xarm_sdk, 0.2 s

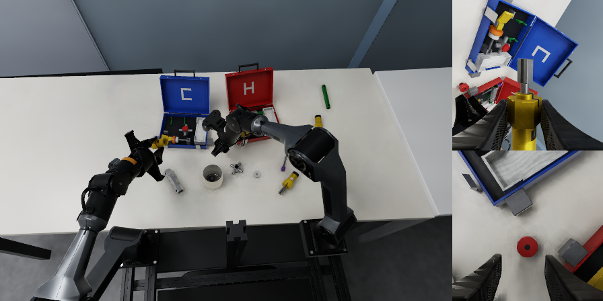R 330 4 55, 15 18 -97, 75 -66 -1, 44. L 258 215 201, 82 -27 -50, 57 42 71, 32. Camera -153 26 922, 47 -3 -88, -5 -100 0
right.set_servo_cartesian([330.0, 3.6, 54.7, -179.7, -13.8, 48.9])
right.set_gripper_position(372)
left.set_servo_cartesian([257.7, 215.1, 201.2, 125.4, 29.9, 91.5])
left.set_gripper_position(277)

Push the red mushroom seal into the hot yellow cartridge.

right.set_servo_cartesian([337.2, 5.1, 60.1, -180.2, -15.0, 48.6])
right.set_gripper_position(375)
left.set_gripper_position(158)
